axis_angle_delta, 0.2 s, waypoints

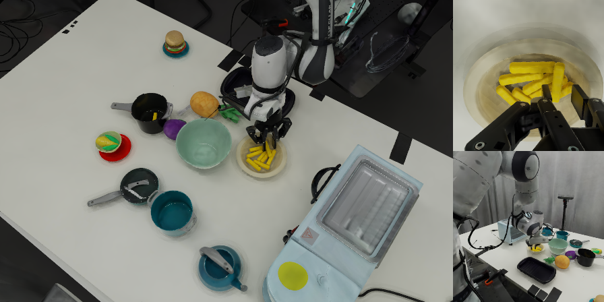R 552 226 46, 13 27 -95, -88 47 2, 29. Camera 995 513 981, -31 -34 -89, -74 67 1

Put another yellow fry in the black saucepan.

position: 0.1 0.0 -1.4; rotation: 0.09 -0.63 -0.77 1.7; gripper: 2.9
